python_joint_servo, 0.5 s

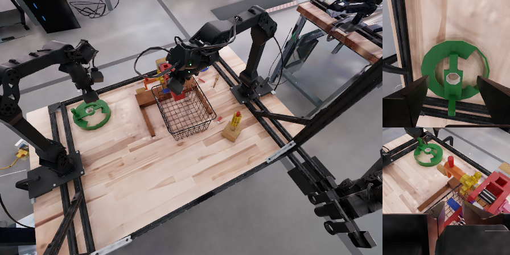R joints 10 94 94 -61 36 45, 33 -59 272, 51 48 -71, 71 -71 2, 20. L joints 46 97 78 -69 -6 42, 236 257 134, 11 6 -99, -99 -7 -11, 61. Camera -445 102 774, 44 -23 -87, -46 -89 1
right.servo_j([0.180, 1.646, 1.648, -1.066, 0.632, 0.784])
right.gripper.move(0.020)
left.servo_j([0.803, 1.685, 1.358, -1.206, -0.109, 0.730])
left.gripper.move(0.061)

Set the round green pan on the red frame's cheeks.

right.gripper.move(0.019)
left.servo_j([0.889, 1.714, 1.295, -1.252, -0.159, 0.804])
left.gripper.move(0.062)
